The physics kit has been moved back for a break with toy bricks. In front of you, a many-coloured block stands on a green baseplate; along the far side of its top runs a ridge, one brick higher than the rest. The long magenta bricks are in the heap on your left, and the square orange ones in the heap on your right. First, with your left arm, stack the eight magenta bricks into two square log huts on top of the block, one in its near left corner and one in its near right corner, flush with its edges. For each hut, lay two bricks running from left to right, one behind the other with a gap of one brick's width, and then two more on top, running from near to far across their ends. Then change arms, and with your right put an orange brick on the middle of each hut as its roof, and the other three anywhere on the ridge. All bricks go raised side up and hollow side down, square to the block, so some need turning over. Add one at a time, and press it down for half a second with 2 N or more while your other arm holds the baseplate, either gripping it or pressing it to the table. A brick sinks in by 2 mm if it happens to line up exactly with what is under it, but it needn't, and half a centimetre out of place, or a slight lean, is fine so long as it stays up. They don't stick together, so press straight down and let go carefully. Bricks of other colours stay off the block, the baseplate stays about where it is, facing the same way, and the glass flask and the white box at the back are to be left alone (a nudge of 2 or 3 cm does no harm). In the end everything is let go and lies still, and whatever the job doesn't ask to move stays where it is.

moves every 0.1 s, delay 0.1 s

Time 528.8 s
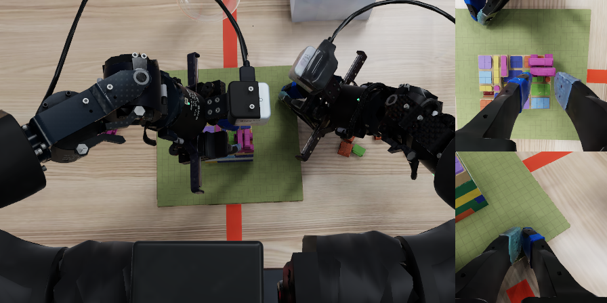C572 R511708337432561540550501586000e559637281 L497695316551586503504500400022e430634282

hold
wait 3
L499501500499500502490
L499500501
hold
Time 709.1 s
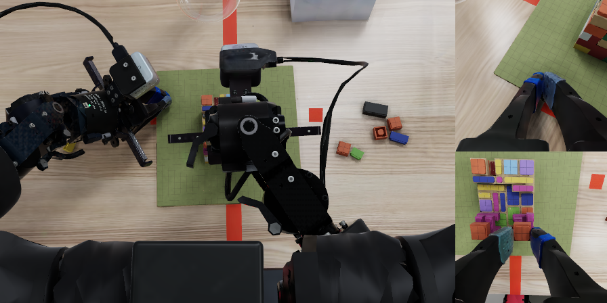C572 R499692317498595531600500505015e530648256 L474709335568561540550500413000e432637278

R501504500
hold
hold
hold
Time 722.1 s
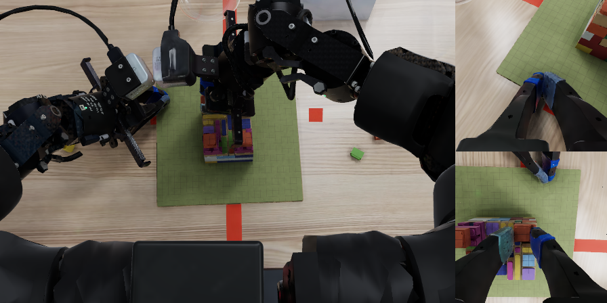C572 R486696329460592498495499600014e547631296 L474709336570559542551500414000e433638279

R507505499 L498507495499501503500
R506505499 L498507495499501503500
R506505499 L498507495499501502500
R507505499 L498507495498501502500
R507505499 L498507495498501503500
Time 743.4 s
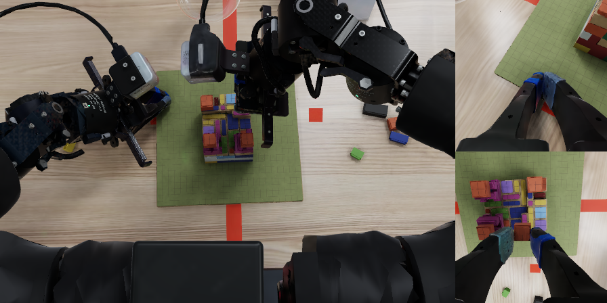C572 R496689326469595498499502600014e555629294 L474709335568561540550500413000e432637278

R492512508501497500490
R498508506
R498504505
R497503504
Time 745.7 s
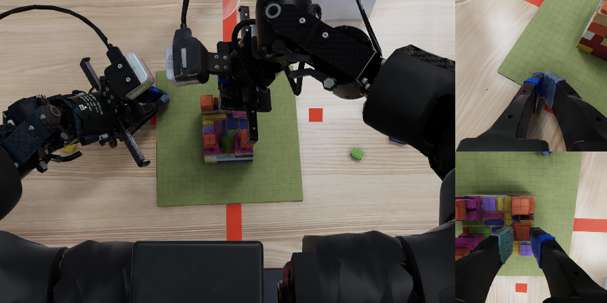C572 R492695330469595499495499600014e549631296 L474708336569559542551500414000e433638279

R506505497 L499507494498501502500
R506505497 L499507494498501502500
R506506497 L499507495498501502500
R506505497 L499506495498501503500
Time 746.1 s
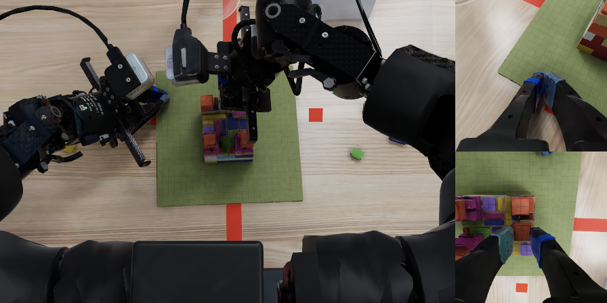C572 R492695330469595499495499600014e549631296 L474709336570558542552500414000e433638279

R506505497 L499506494499501503500
R505505497 L499506494499501503500
R505505497 L498507494498501502500
R505505497 L498507494498501502500
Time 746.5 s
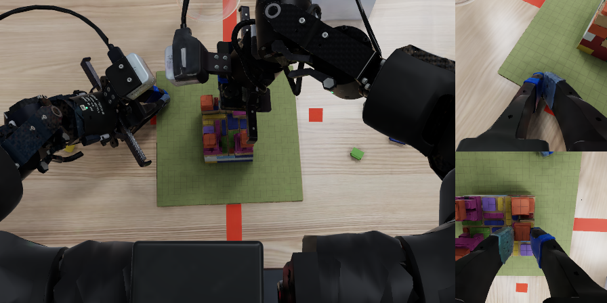C572 R492695330469595499495499600014e549631296 L474709336569558542552501414000e433638279

R505505497 L498507495498501503500
R505505497 L498507494498502503500
R505505497 L498506494498502503500
R505505497 L498506495499501503500
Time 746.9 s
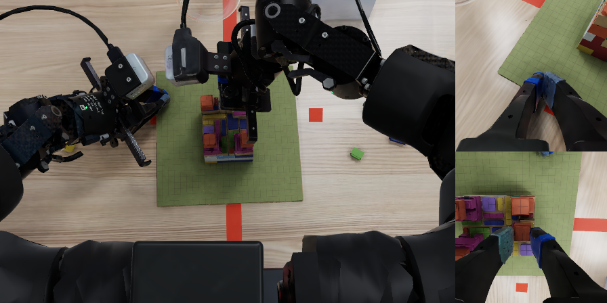C572 R492695330469595499495499600014e549631296 L474709336570558542552500414000e433638279

R505505497 L498507494499501503500
R505505497 L498507494498501502500
R505505497 L498507494498501502500
R505505497 L498506494498501503500
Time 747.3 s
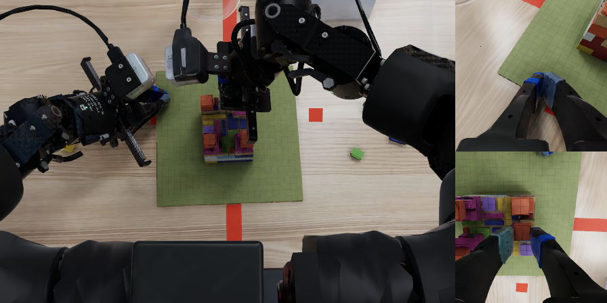C572 R492695330469595499495499600014e549631296 L474709336570558542551500414000e433638279

R505505497 L498507494498501503500
R505505497 L498506494498501503500
R505505497 L498506495499501502500
R505505497 L498507494498501502500
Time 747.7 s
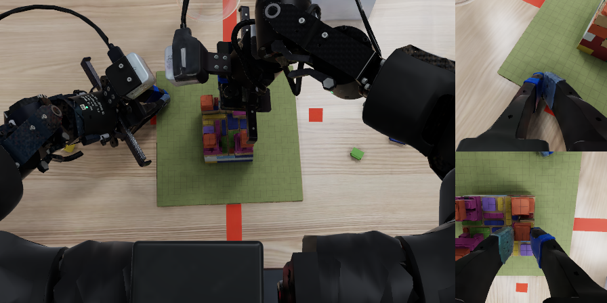C572 R492695330469595499495499600014e549631296 L474709336569558542551501414000e433638279

R501501499500500500490 L498507494498501502500
R498498501500500501490 L498507495498501503500
R498498501 L498506495498501503500
R498499501 L498507495498501503500
R499499501500500501517 L500502497499501503500
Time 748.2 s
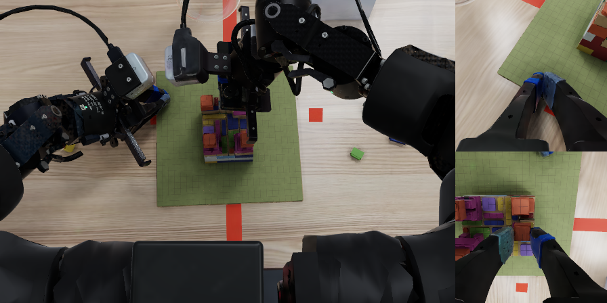C572 R492695330469595499495499600014e549631296 L474709336570558542551500414000e433638279

R499499501500500501517 L501498499499501503500
R498496501500500501513 L501498498
R495490502 L502499499
R496484503
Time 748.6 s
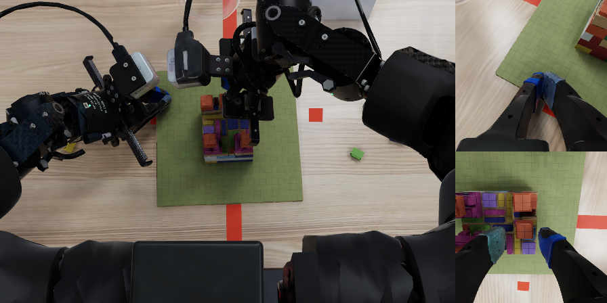C572 R494696329471596499495500600030e549631295 L474709335568561540550501414000e432637278

R496479504
R502476505502500502500
R508475504502500503500
R522483503502512502490
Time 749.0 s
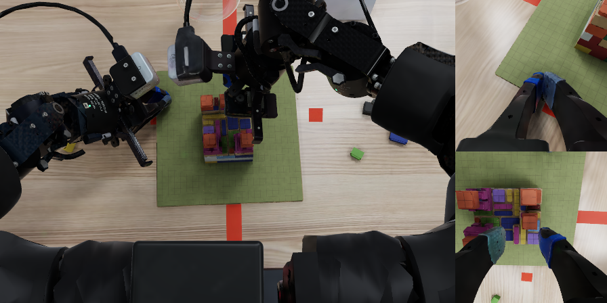C572 R495691328471596497495501600030e552630295 L474709335568561540550501414000e432637278

R533489502502523501490
R538498497501527500494
R536502495500526501500
R535504496500526501500
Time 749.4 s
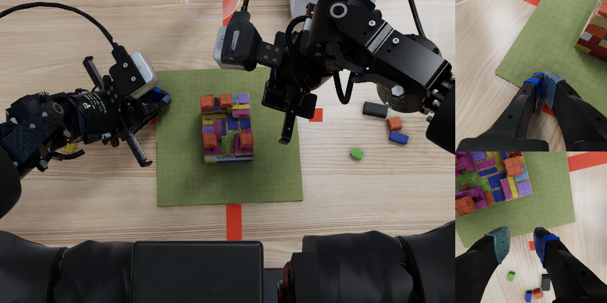C572 R510689329474596508526499597021e563629289 L474709335568561540550501414000e432637278

R536505497501527501500
R535506497501527502500
R536506498500527502500
R537506499500527501500
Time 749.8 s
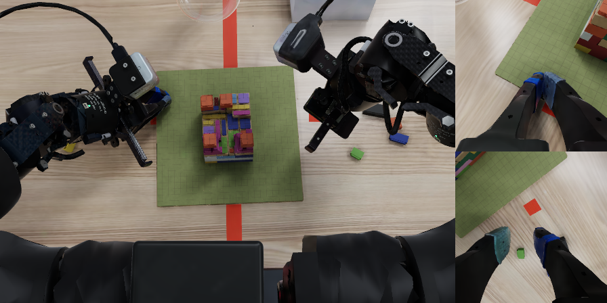C572 R526693327480597515560500580021e572628280 L474709335568561540550501414000e432637278

R537507499501527501500
R537508499501527501500
R538508499501528501500
R534507501501528500500
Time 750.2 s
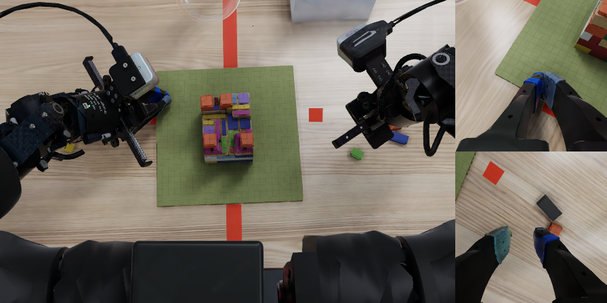C572 R541697325487597520585501552021e576626273 L474709335568561540550501414000e432637278

R531506501500528500500
R516506503501516501500
R506507505502505500500
R499503506
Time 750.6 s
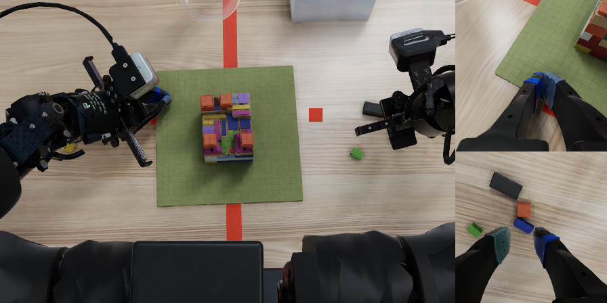C572 R551701324495598521597500525021e578626270 L474709335568561540550501414000e432637278

R496499506503500502500
R497497506503500502500
R497497505
R497497506
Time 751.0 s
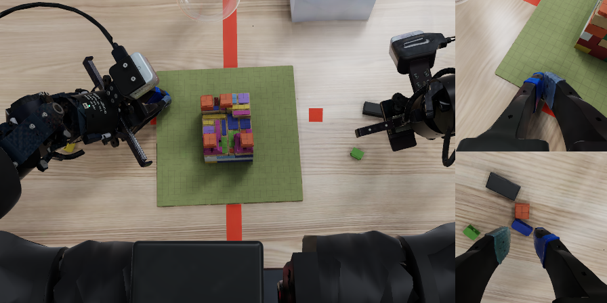C572 R551702324495597522597500525021e577627270 L474709335568561540550501414000e432637278

R498497506
R498497505
R499498503
R499498502
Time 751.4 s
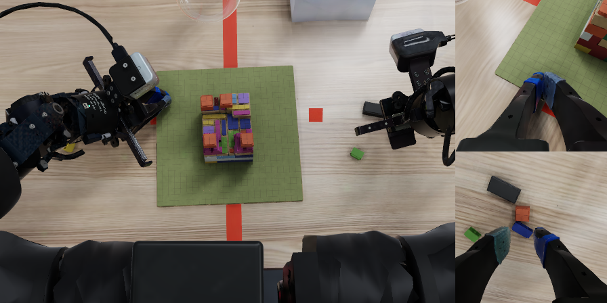C572 R551702325494597523597500525021e577627270 L474709335568561540550501414000e432637278

hold
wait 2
R499507504500503499500
R498514507500505499500
R497515505500504500500
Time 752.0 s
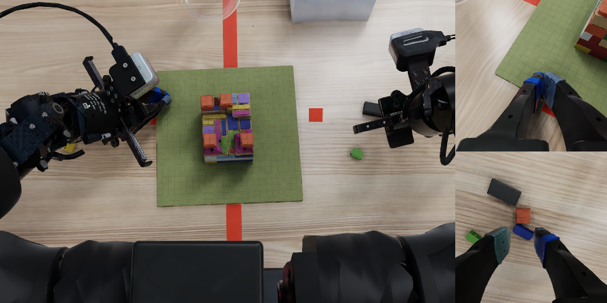C572 R550703326494597523597501522021e576628270 L474709335568561540550501414000e432637278

R500512502
R502510500
R500509500
R500506500
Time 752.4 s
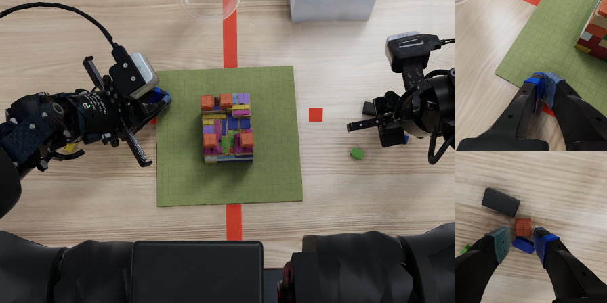C572 R550708327495597524598501519021e574630271 L474709335568561540550501414000e432637278

R499504500
R500501500500499499487
R499501500500499499487
R499500500500499499493
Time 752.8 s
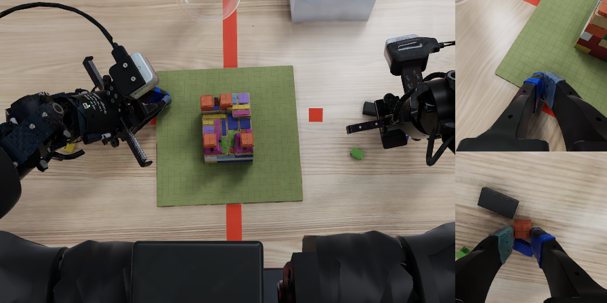C572 R550709327495597524598500519015e573631271 L474709335568561540550501414000e432637278

R499500500500499500494
R499500500500499500494
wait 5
R500495500
R500490500
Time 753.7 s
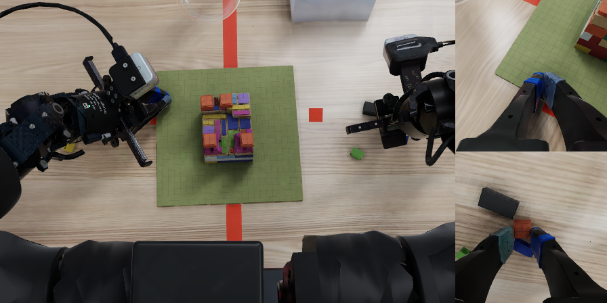C572 R550709327495597524598500520014e573631272 L474709335568561540550501414000e432637278

R498482500500489500490
R498477501500478500490
R485471504501472500490
R473467504501472500490
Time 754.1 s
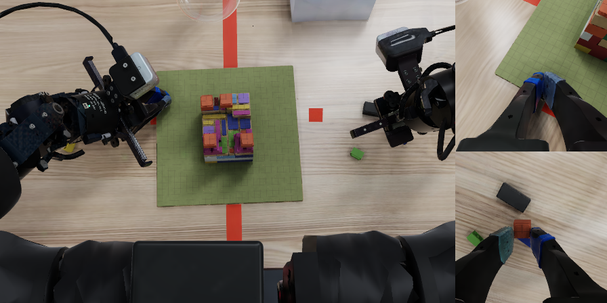C572 R548702326490597522592500539014e576627272 L474709335568561540550501414000e432637278

R460472506501471500490
R456478506501471500490
R452486505500472501490
R451489506500472501490
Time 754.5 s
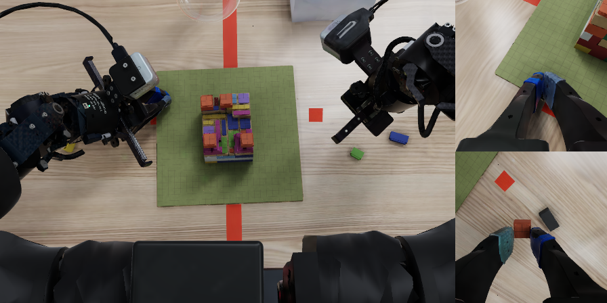C572 R533693327483597516569500573014e574626278 L474709335568561540550501414000e432637278

R451493506500472501490
R453496506500472500490
R455500506500472499490
R454502506500473500490
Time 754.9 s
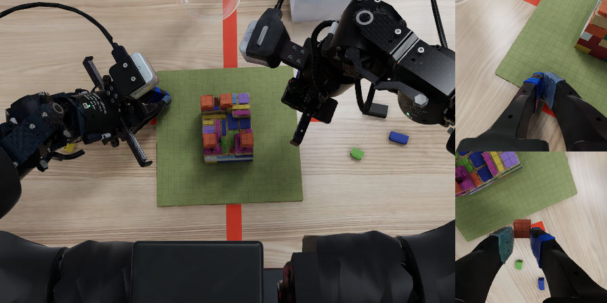C572 R513690328476597508533501594014e564629287 L474709335568561540550501414000e432637278

R464503505500473500490
R473504504500473500490
R489507504500485499490
R498509503500496499490
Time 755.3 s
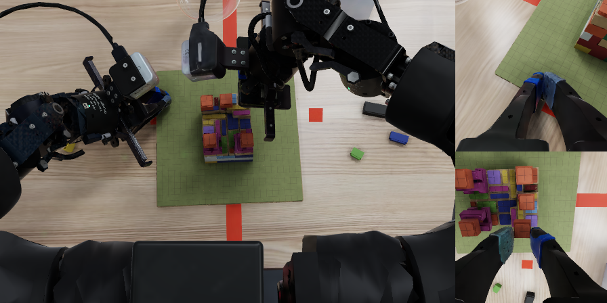C572 R498691329475597499496500600014e553629295 L474709335568561540550501414000e432637278

R502508501
R502507500
R500504499
R500502499
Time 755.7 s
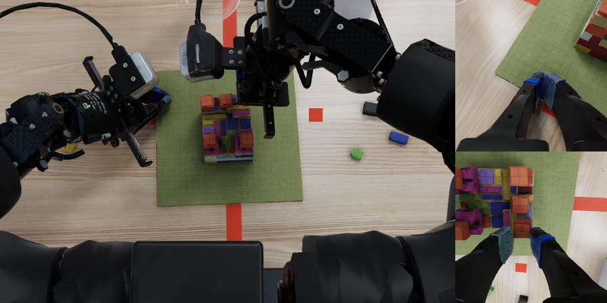C572 R499693330475597499495499600014e552629296 L474709335568561540550501414000e432637278

R500502498
R500502498
R500502498
hold
